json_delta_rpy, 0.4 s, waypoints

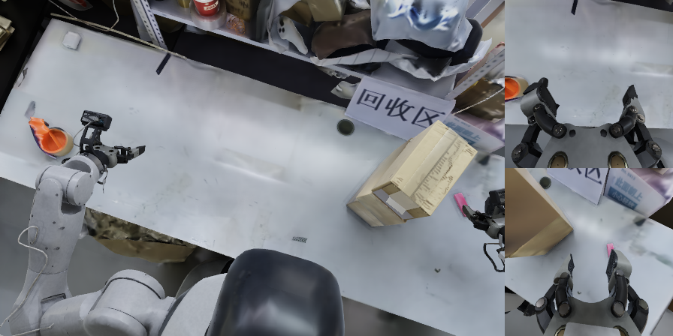R 491 -508 199, 58 38 -72, 50 -87 -6, 63. L 353 487 218, 67 -1 -75, 8 -99 8, 120. Camera 183 45 1206, 21 7 -98, 31 -95 0

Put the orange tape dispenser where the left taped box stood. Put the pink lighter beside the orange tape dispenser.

{"right": {"position": {"x": 13.1, "y": -27.2, "z": -60.2}, "rotation": {"roll": -6.8, "pitch": 2.3, "yaw": -2.5}}, "left": {"position": {"x": -32.3, "y": 139.4, "z": -50.5}, "rotation": {"roll": 1.7, "pitch": 6.8, "yaw": 17.7}}}
